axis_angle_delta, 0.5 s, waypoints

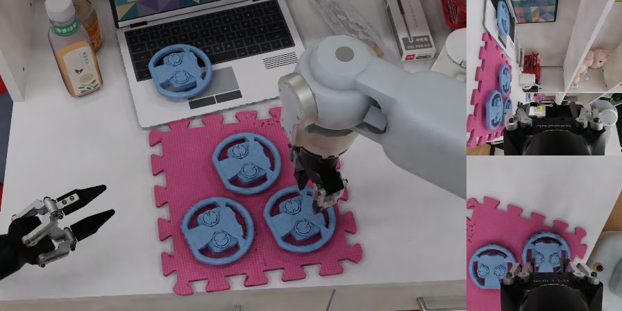R 514 -107 85, 1 0 -100, -95 -33 -1, 40. L 503 170 171, 42 -91 0, 0 0 100, 70. Camera 86 59 1007, 48 -6 -87, -13 -99 0

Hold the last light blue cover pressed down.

right position: -2.2 -6.8 2.2; rotation: -0.31 -0.15 0.94 11.1; gripper: 7.0
left position: 0.0 0.0 0.0; gripper: 6.9
